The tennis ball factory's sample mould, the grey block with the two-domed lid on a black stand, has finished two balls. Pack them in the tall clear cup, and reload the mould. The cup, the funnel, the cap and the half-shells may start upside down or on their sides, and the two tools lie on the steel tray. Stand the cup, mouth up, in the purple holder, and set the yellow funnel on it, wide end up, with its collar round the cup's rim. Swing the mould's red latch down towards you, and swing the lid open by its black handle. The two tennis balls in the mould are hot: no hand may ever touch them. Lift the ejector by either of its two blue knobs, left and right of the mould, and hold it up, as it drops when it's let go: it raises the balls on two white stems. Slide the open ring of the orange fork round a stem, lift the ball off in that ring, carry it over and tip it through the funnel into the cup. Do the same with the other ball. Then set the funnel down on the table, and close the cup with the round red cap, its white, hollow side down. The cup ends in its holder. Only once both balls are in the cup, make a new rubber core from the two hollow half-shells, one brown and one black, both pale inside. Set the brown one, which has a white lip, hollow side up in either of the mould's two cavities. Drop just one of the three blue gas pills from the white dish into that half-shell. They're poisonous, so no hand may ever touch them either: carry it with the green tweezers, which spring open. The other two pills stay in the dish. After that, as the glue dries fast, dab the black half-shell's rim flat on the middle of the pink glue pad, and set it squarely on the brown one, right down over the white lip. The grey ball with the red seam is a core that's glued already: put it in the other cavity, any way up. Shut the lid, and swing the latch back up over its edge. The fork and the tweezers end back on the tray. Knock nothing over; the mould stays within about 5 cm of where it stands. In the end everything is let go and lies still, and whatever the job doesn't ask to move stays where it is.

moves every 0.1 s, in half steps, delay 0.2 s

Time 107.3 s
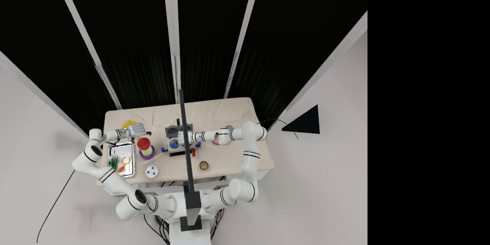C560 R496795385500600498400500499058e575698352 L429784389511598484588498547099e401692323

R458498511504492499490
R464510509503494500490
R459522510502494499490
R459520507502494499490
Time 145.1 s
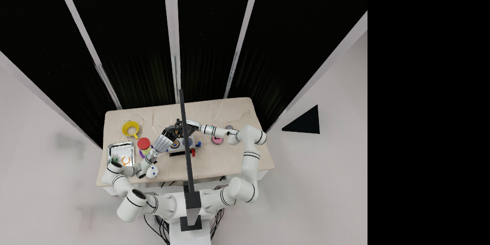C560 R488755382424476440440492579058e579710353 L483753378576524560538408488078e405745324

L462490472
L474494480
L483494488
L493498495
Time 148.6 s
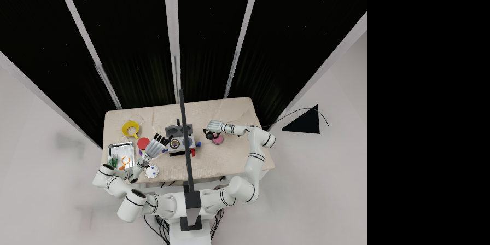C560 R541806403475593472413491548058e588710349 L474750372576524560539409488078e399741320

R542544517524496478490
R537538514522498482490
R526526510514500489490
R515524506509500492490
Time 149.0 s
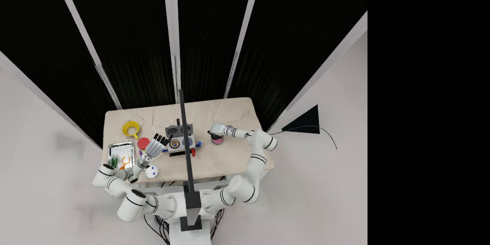C560 R552816407494600492409498542058e592714348 L474750372576524560539409488078e399741320

R512524508509500492490
R512526506506500495490
R509516505505500496490
R504514502
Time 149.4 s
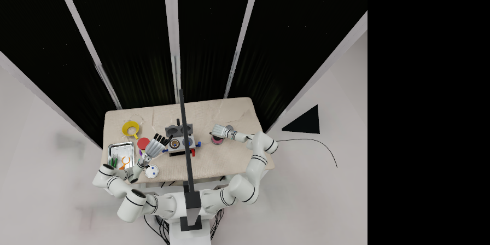C560 R555821408500600498409500542058e593719347 L474750372576524560539409488078e399741320

R498514501
R498514501
R500512503
R500514500
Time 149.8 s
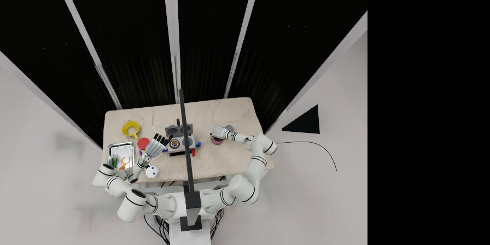C560 R556824409501600499409501542058e593722346 L474750372576524560539409488078e399741320

R500512500
R500506500
hold
hold
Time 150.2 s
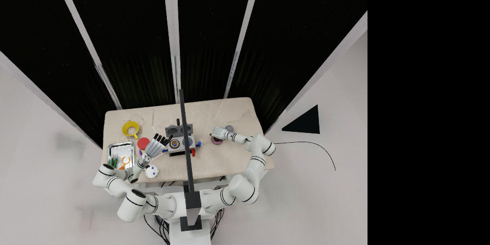C560 R555826409500600499409501542058e593724346 L474750372576524560539409488078e399741320

hold
R500504500
R500508500
R499510498
R500510500
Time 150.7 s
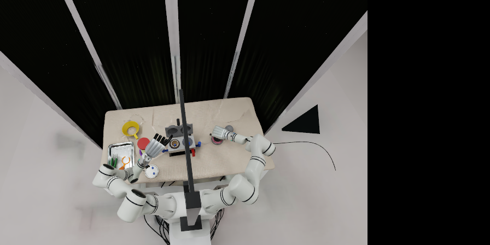C560 R555827409500600499409501542058e593725346 L474750372576524560539409488078e399741320

R500500500
R500500500
hold
hold
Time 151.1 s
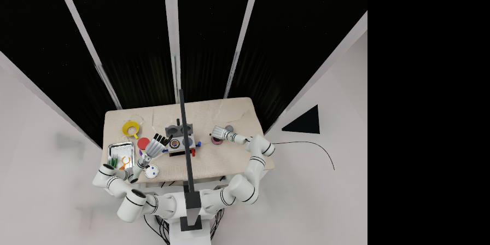C560 R555827409500600499409500542058e593725346 L474750372576524560539409488078e399741320

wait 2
R497488500501498502490 L500496490496502501500
R494476499 L500494482491504502500
R478452495504492502490 L499492467484504505500
R461436493506486501490 L500490456478506505500
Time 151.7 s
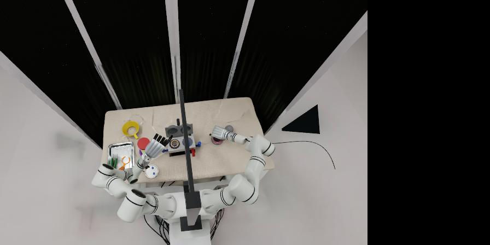C560 R555826409500600499409500541058e593724346 L474750370577525559538408489079e398739320

R434432489508478504490 L501490453475506505500
R419436483511472504490 L501490453475506507500
R406440476511470504490 L499490457477506506500
R403442476513470503490 L499492464481504505500
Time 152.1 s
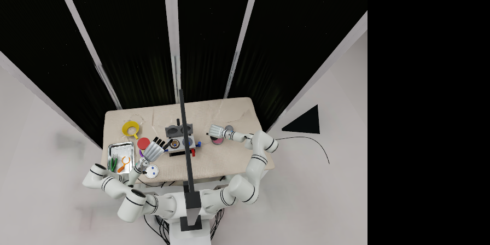C560 R544814405499600505404498527058e592714347 L475747360578537550541409504079e392729317

R392444472514468501490 L499498480490502503500
R383448466514468501490 L501502494
R374454463514466501490
R373462461514466501490
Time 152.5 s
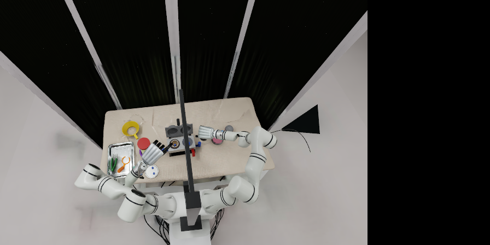C560 R526804400497599513400496507058e588708349 L475746355578543545543410510079e390723314

R368474461516466500490
R365484458516466500490
R380496463513470500490
R398504472513474500490
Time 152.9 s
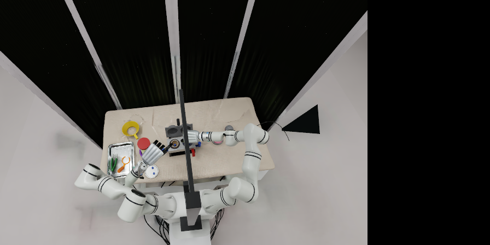C560 R500798393494597523402498482058e579706353 L475746355578543545543410510079e390723314

R431504484510482500490
R454500488506490501490
R479498496
R490498498
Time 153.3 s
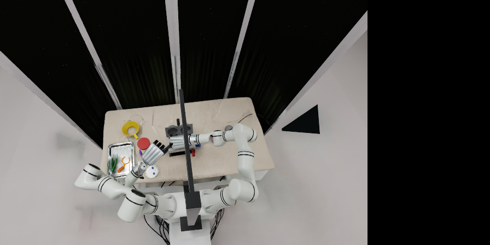C560 R482799387490595529406500467058e569709356 L475746355578543545543410510079e390723314

R496496501
R496496501
R496496501
R496496501
R497496500
hold
R497508500
R500518500
R502522499
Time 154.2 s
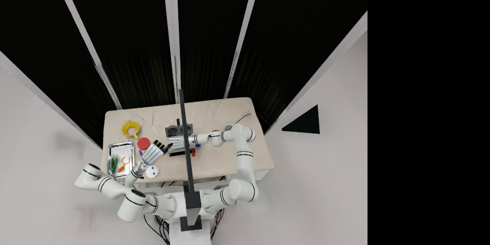C560 R480799387490595530406500466058e567710356 L475746355578543545543410510079e390723314

R503524500
R501516504
R502508509
R499502511
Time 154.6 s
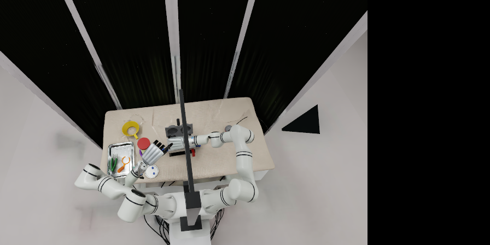C560 R480803387489595529406500466058e566713356 L475746355578543545543410510079e390723314

R498502510
R498504507492498496490
R502508506484498493490
R501506507484498490490
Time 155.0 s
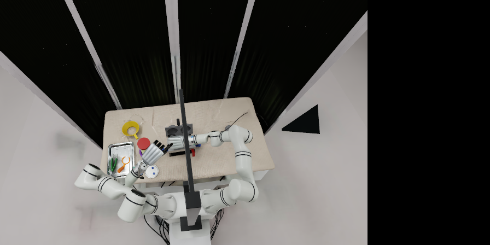C560 R479803389490596525406499467058e563713357 L475746355578543545543410510079e390723314

R501508504484498490490
R499506506484498493490
R502508506484498493490
R501508507485496491490
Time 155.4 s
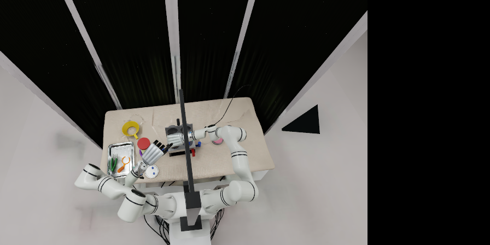C560 R479804390495599513406499467058e556712357 L475746355578543545543410510079e390723314

R501508507484496490490
R503506500492498493490
R506508495
R506508495
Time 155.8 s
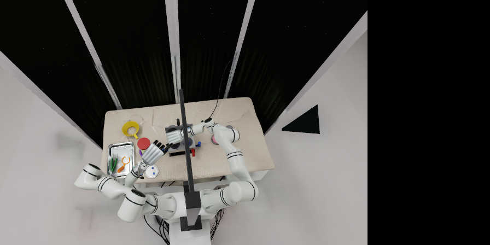C560 R478805391499600500406499466058e549714356 L475746355578543545543410510079e390723314

R505506496
R506506498
R506506498
R504506499
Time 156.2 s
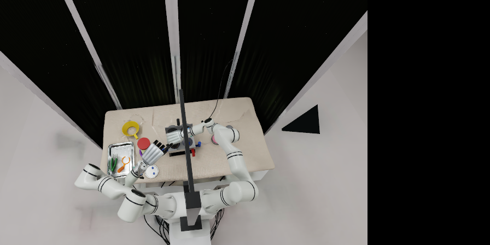C560 R479805390500600501406500466058e549714356 L475746355578543545543410510079e390723314

R504506499
R504506499
R504506499
R504506499499500498523
R504506499499500498523
R504506499500500500511
